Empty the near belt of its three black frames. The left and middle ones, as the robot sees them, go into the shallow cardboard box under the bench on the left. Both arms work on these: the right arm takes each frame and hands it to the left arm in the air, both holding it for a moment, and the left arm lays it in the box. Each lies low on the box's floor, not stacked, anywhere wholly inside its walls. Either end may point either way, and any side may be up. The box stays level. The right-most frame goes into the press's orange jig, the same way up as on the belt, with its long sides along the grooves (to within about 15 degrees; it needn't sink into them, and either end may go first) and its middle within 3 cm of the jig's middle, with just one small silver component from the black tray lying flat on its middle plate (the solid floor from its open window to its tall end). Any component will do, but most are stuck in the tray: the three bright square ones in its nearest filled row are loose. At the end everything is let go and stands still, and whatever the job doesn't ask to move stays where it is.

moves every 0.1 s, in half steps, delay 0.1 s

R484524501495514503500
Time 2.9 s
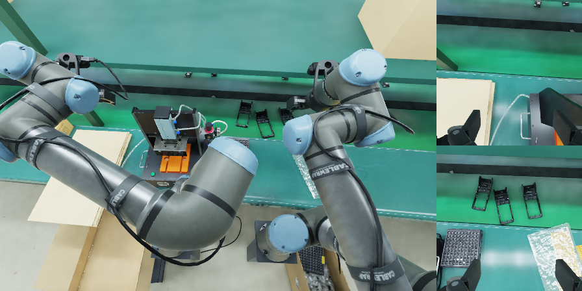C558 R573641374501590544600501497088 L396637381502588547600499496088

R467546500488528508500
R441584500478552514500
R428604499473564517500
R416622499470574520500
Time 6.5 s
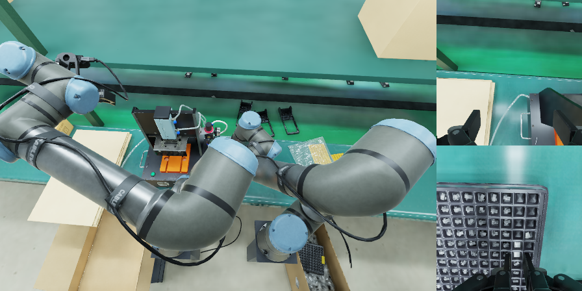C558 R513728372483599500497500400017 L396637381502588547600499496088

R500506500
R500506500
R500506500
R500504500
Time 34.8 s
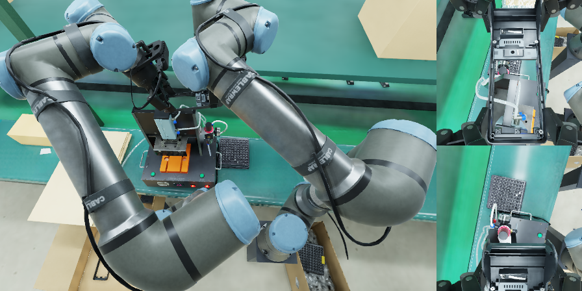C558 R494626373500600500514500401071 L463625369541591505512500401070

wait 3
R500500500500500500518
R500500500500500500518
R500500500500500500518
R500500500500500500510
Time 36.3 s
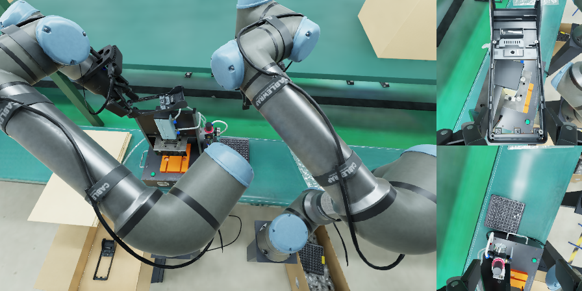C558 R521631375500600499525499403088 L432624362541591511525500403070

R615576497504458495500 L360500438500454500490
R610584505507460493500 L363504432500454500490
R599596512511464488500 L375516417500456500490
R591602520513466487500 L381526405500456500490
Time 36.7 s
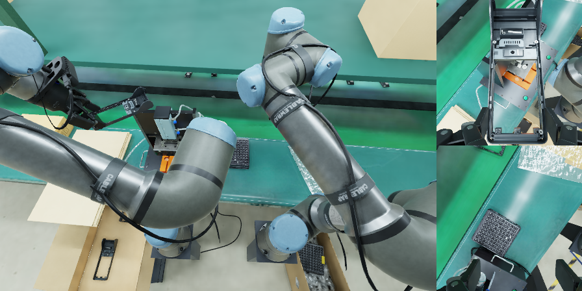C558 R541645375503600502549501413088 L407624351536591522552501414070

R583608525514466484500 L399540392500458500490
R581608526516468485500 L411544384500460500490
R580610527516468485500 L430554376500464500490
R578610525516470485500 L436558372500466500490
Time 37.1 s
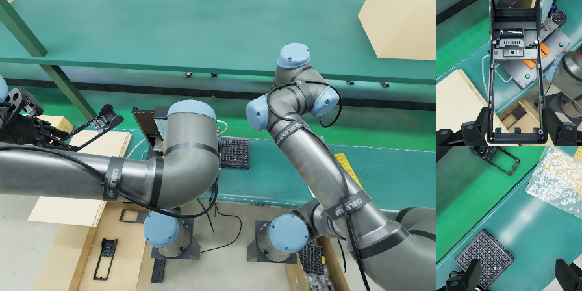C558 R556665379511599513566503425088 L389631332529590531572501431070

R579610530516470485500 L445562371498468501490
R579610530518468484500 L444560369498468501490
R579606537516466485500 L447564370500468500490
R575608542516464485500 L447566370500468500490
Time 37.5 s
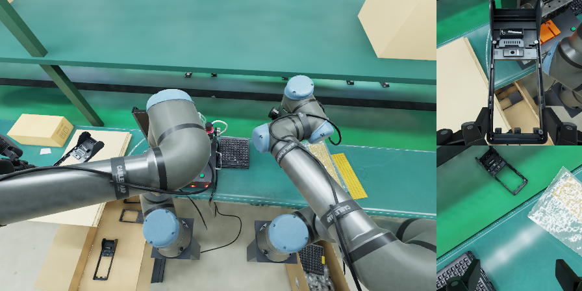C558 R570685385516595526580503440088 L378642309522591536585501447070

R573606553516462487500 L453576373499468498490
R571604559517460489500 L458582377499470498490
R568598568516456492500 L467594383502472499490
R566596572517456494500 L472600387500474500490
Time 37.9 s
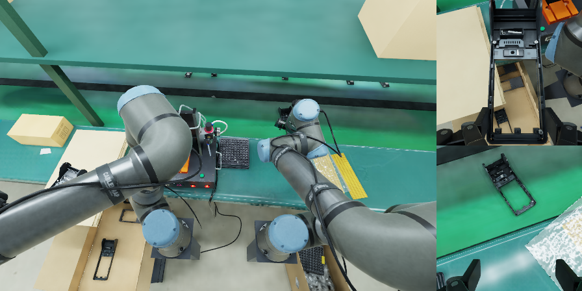C558 R583704395515590540592502461088 L370655286515591539593500465070

R560592582516452495500 L480612396500476500490
R559590588514452496500 L486618402500476500490
R553582589512452497500 L497626411500480500490
R551578586512454497500 L503630417500482500490
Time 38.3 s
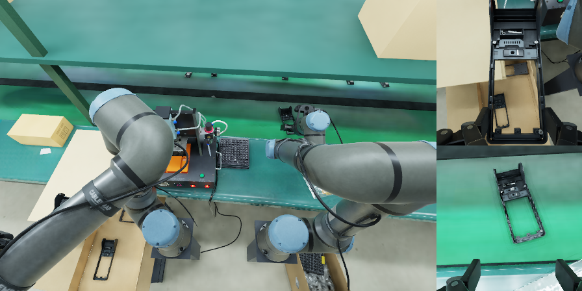C558 R594721410504586551599501490088 L366675267508591541598500479070

R537558569511464498500 L510634427500484500490
R530546554509472499500 L512636430500484500490
R515520526504486500500 L515634435500486500490
R508510512502494499500 L515630438500488500490
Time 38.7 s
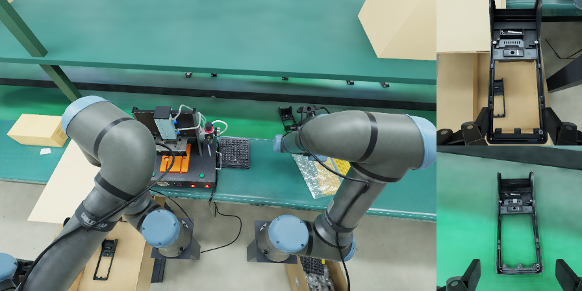C558 R600731421493582556599500512088 L367699254504591542599501490070

L512604449502490499490
L509582463502492499490
L506542480
L505520492
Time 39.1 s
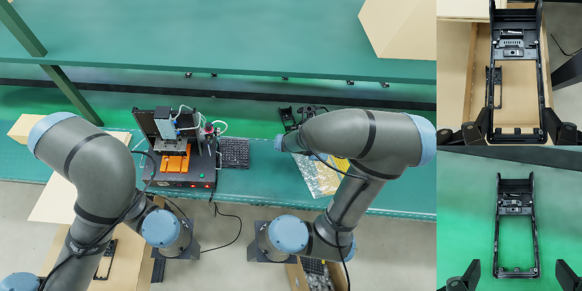C558 R601732422493582557599500513088 L369717245502590543600500496070

hold
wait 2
R500520514 L507528500
R497542528 L512554500
R495552537 L521600499
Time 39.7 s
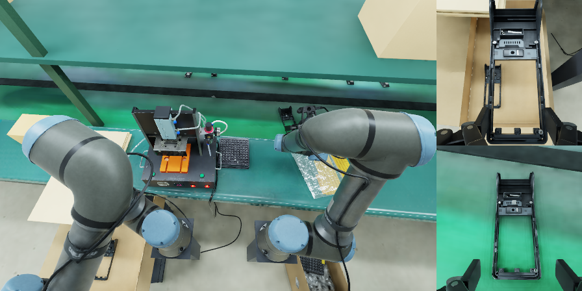C558 R601733423493582557599500513088 L370720245501590543600500496070

R495546532 L524624496
R498526518 L528646499
R500514507 L526646500
R500502500501500502460 L522650508
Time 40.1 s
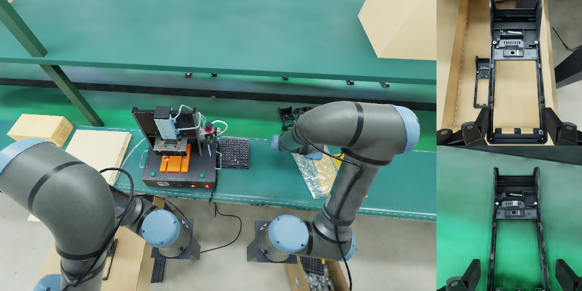C558 R600740428493582557599500513088 L374742244501591543600500496070

R500502500501500502460 L518650512
R500504500500500500460 L509650521
R502504499500502500470 L505650523
R502504499500502500471 L501646528
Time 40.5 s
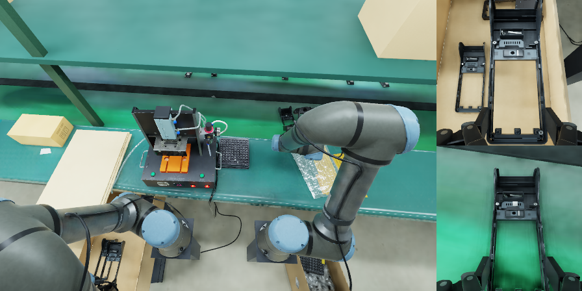C558 R600740428493582557599500513069 L377769246501591542600500496070

R501504497498500501471 L501642528
R501504497497500499471 L501620523
R501504497 L500602514
R502504499 L498570508
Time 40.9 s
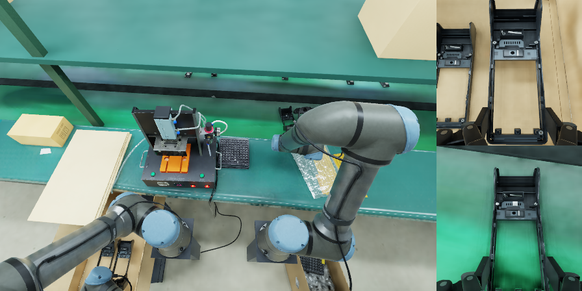C558 R600740428493582557599500512069 L377794251502590543600500496070

L499554506
L499536503
L498530501
L498518501
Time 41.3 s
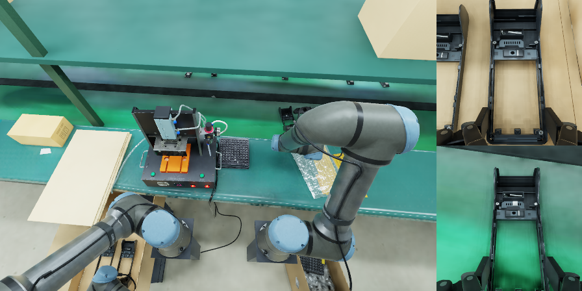C558 R600740428493582557599500512069 L377803252502590543600500496070

L497508499
hold
hold
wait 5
R500486500 L501500502499500498518
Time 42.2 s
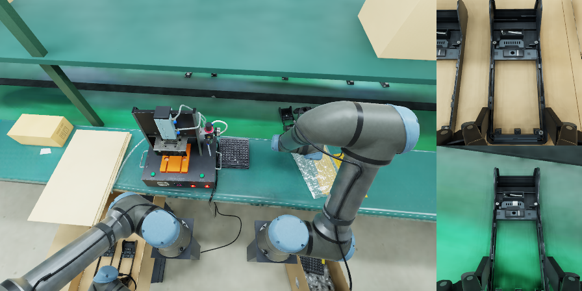C558 R600740428493582557599500512069 L377805251502590543600500496070

R500466500 L501500502499500498518
R495438496 L500498500497500499518
R491426489501504502490 L502498499498500501511
R468430461501514502490 L501468497
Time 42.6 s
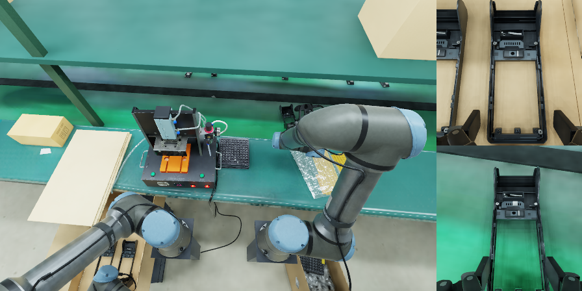C558 R600733428493582556599500512069 L377805252502591542600500496088

R449444436500522500490 L500440493
R428456411500528500490 L499402487
R424458401502532499490 L499390484
R420460395502534499490 L497382473
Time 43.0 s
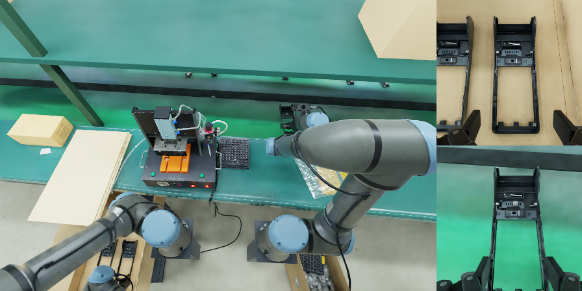C558 R590723416501582557600500498069 L377793251502591542600500496088

R417460394502534499490 L495384467
R417462394500534500490 L492388455
R417462394500534500490 L489390450
R418460396500534500490 L489408450
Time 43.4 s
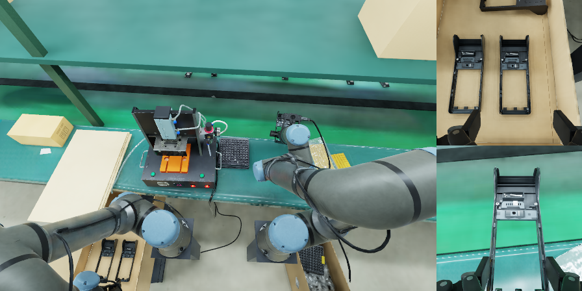C558 R576716396514582556597500477069 L376773245502591542600500496088

R418462396500534500490 L490422459
R417464397501532502490 L496458476
R414464396501530502490 L500480488
R410468398501526502490
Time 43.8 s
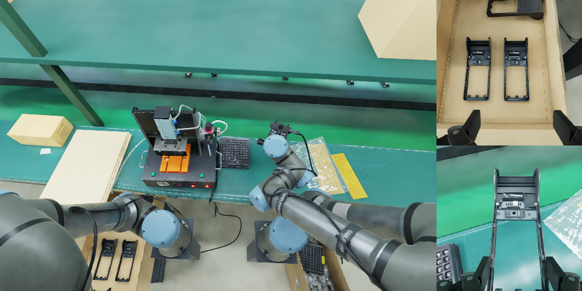C558 R561710377525582551590500457069 L374760239502591542600500496088

R407470401500524500490
R410476408502520499490
R411478414502516499490
R413484421500512500490
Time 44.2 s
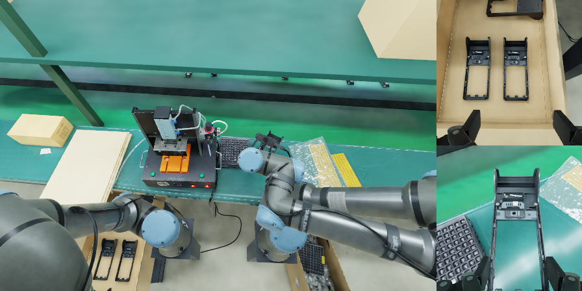C558 R544705360532582548583500444069 L374760239502591542600500496088

R412486423498510501490
R412492423500506500490
R411494424
R408496428500502500490
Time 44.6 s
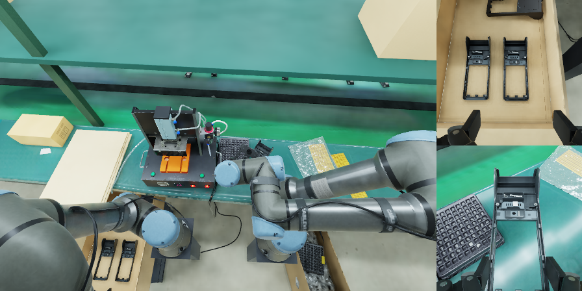C558 R529703346534582546580500440069 L374760239502591542600500496088

R407496429
R407496429
R406496428
R404498436500496500490
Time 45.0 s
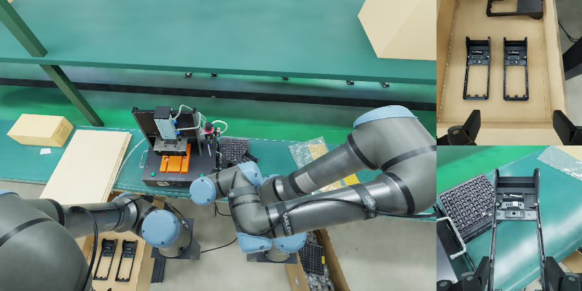C558 R512702333535582546579500439069 L374760239502591542600500496088

R400498441500492500490
R389500457500480500490
R379498468500472500490
R368500495500458500490
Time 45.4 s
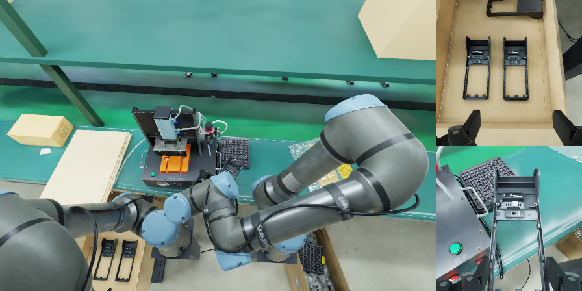C558 R493702323531582548584500445069 L374760239502591542600500496088

R361500509500450500490
R360504531499444498490
R363504539501446497490
R382504550502458499490
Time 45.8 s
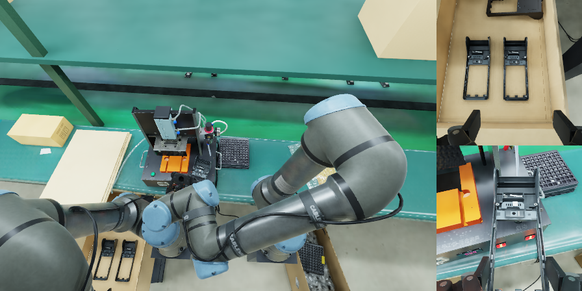C558 R469702325515582555596500473069 L374760239502591542600500496088

R396504553500466500490
R425504546500478500490
R441504538500484500490
R471502518500492500490
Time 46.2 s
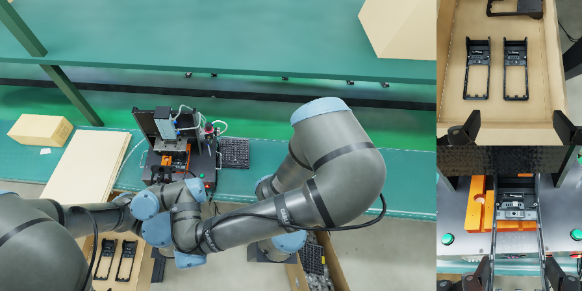C558 R451703334504582557600500494069 L374760239502591542600500496088

R488500510
hold
hold
hold
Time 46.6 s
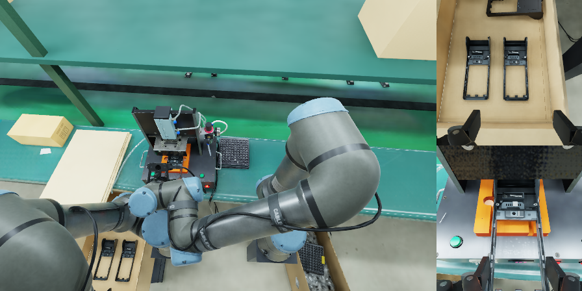C558 R449703336502582557600500496069 L374760239502591542600500496088

R501500516
R502500532
R503502556
R505504566
R504506564502498499490
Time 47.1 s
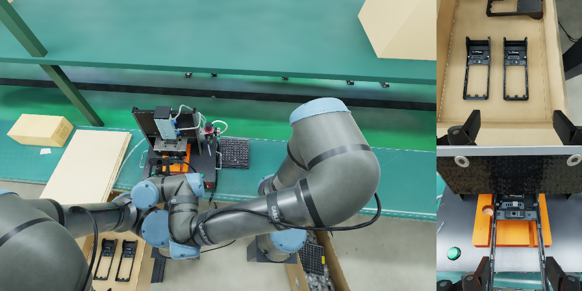C558 R449703342502582557600500496069 L374760239502591542600500496088

R503508553
R501512535
R504518524
R502514511
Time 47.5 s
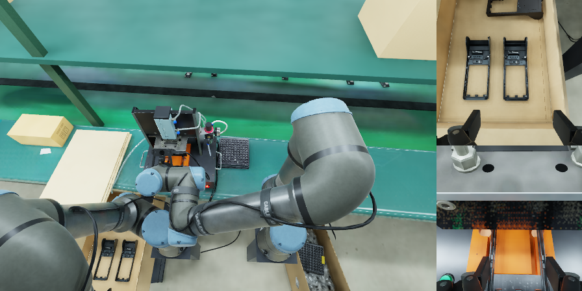C558 R450704351502582557600500497069 L374760239502591542600500496088

R502508506
R501502502500500500519
R501502502500500500519
R500502500500500500519
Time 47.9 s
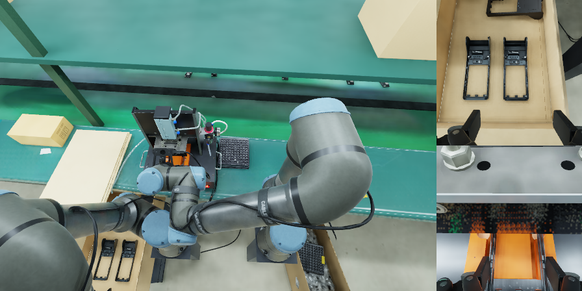C558 R450705352502582557600500497073 L374760239502591542600500496088

R500500500500500500512
hold
hold
R500486486
R500472474
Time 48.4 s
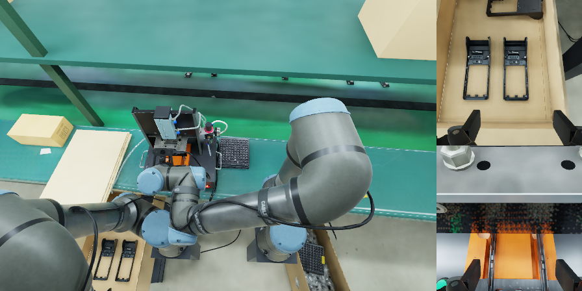C558 R450705352502582557600500497088 L374760239502591542600500496088

R496464450
R496468438
R496478417502500499500
R496486405
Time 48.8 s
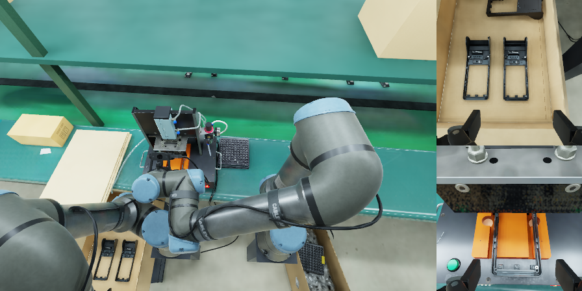C558 R450700343502582557600500497088 L374760239502591542600500496088

R495492415503502501500
R495494434
R498496468
R497498485
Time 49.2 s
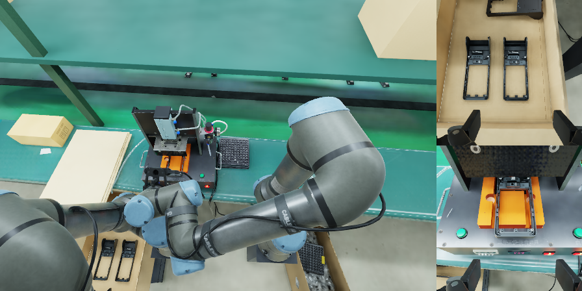C558 R449698329502581559600500496088 L374760239502591542600500496088

hold
hold
hold
hold
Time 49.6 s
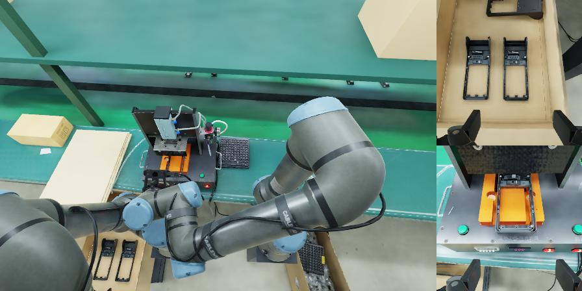C558 R449698328502581559600500496088 L374760239502591542600500496088

hold
hold
hold
hold
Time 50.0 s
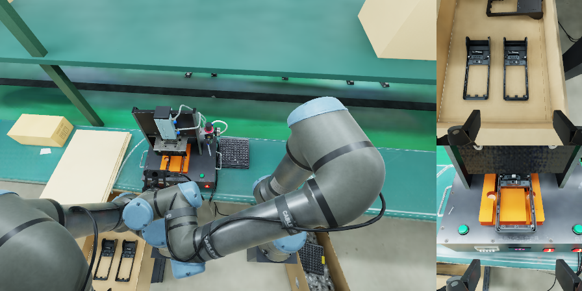C558 R449698328502581559600500496088 L374760239502591542600500496088

hold
hold
hold
hold
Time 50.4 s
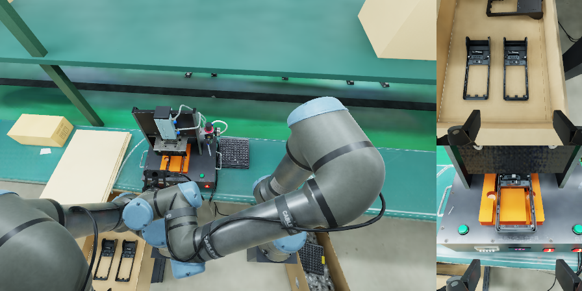C558 R449698328502581559600500496088 L374760239502591542600500496088

done
